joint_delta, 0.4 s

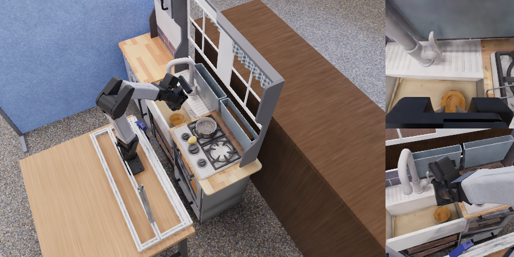R joints 24 85 41 -8 7 20, 309 129 27, 62 14 -78, 6 -99 -13, 19. Camera -66 -733 1209, 27 50 -83, 88 -47 0

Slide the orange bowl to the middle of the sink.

R522573465550501532501
